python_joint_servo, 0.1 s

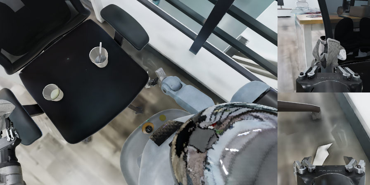R joints -74 82 23 80 17 -34 14, 362 -246 165, 47 -7 -88, -10 -100 3, 84. L joints 104 -35 -72 -123 -64 23 4, 476 390 703, 92 -20 -34, -21 -98 0, 28. Camera 138 57 1385, 16 -13 -98, -63 -78 0
right.servo_j([-1.284, 1.439, 0.410, 1.401, 0.296, -0.602, 0.239])
right.gripper.move(0.084)
left.servo_j([1.812, -0.614, -1.251, -2.154, -1.110, 0.408, 0.075])
left.gripper.move(0.028)

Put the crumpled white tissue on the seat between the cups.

right.servo_j([-1.244, 1.411, 0.346, 1.341, 0.394, -0.578, 0.303])
right.gripper.move(0.085)
left.servo_j([1.834, -0.600, -1.259, -2.154, -1.121, 0.396, 0.069])
left.gripper.move(0.023)
